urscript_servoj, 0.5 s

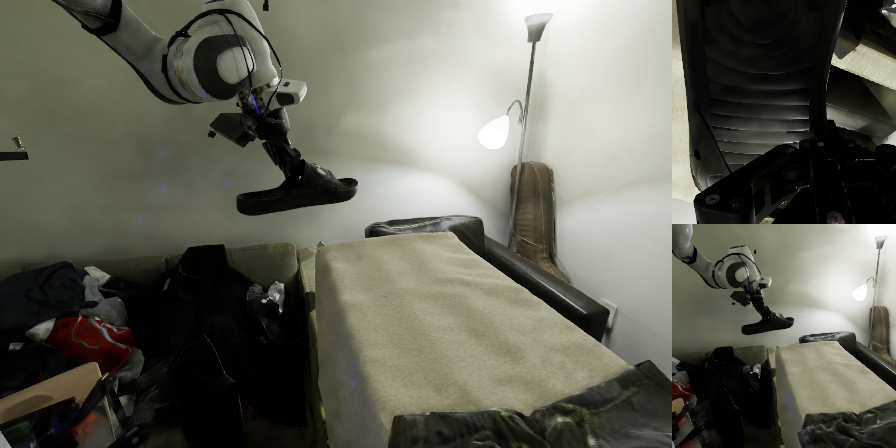R joints 14 -6 2 -132 2 150 23, 571 175 312, 38 13 -92, 8 98 17, 4. Camera 165 -433 455, 63 70 -34, 74 -67 -3
servoj([0.2517, -0.1078, 0.0432, -2.3005, 0.0330, 2.6116, 0.3978])
rq_move(243)

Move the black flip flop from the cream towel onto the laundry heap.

servoj([0.2520, -0.1362, 0.0334, -2.3320, 0.0325, 2.6259, 0.3961])
rq_move(254)
